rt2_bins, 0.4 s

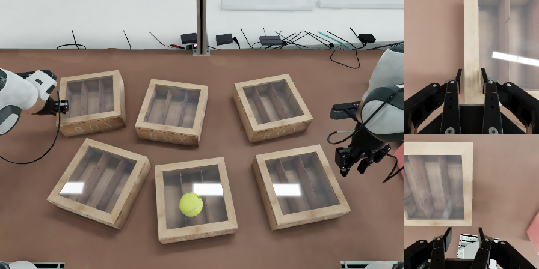R 284 -424 196, -31 -5 -95, 16 -99 0, 50. L 560 524 96, 40 7 -91, 18 -98 0, 33. Camera -4 1 881, 51 0 -86, 0 -100 0

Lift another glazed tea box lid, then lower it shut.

0 128 128 128 128 128 128 112 128 127 141 128 129 128 98
